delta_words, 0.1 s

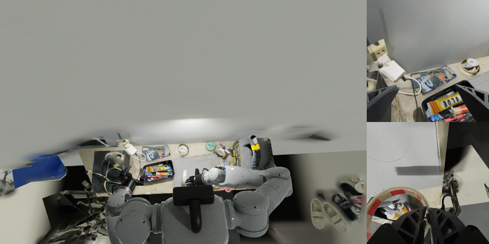R 9 1374 167, -68 73 -7, -5 -14 -99, 6. L -271 1248 231, 21 57 80, 97 -3 -24, 79. Camera 1473, 0 92 39, 100 1 0

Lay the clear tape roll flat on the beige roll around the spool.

R away 1 tipnear 14 cw 15 tipright 1 close 6
